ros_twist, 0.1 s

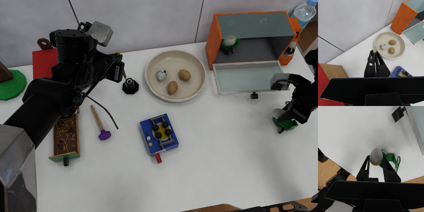R 288 -356 70, 4 22 -97, 70 -71 -13, 34. L 485 88 192, 69 -51 -51, -60 -80 0, 7. Camera 82 49 673, 44 -8 -89, -18 -98 0

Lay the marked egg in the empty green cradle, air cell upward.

right_twist: {linear: {x: -0.013, y: -0.092, z: -0.042}, angular: {x: 0.00, y: 0.01, z: 0.25}}
right_gripper: {position: 0.026}
left_twist: {linear: {x: 0.009, y: -0.007, z: -0.084}, angular: {x: 0.02, y: 0.05, z: 0.02}}
left_gripper: {position: 0.000}
